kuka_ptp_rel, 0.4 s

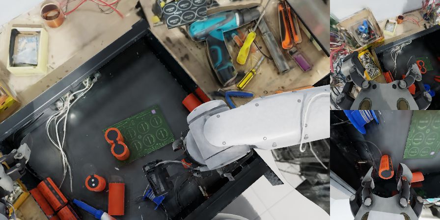R joints -21 -47 -5 -112 -34 -14 70, 292 -99 56, 0 14 -99, 100 0 0, 63. L joints 89 -85 -93 -126 77 -7 -63, 463 238 217, 81 -14 -57, -15 -99 3, 121. Camera 228 -3 920, 22 -10 -97, -44 -90 0

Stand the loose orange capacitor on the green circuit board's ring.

R: PTP_REL {A1 0.12, A2 -0.03, A3 -0.07, A4 0.03, A5 0.07, A6 0.04, A7 -0.07}
R: GRIP(57.7)
